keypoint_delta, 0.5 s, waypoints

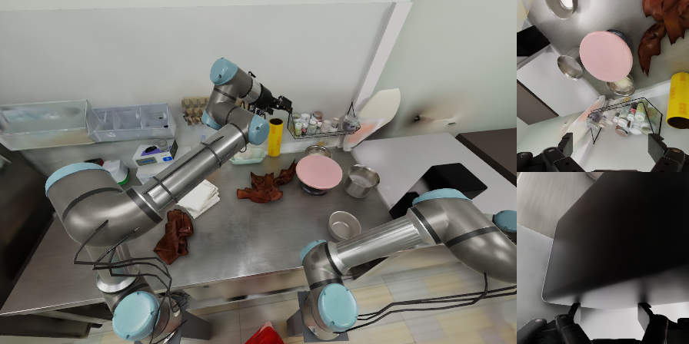R 839 871 490, -55 63 55, -10 -70 71, 71. L 96 431 702, 65 65 39, -74 40 54, 88. Camera 925, 0 75 66, 100 0 0

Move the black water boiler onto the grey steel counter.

R500500500500497503501504497 L730580488570484468517456424
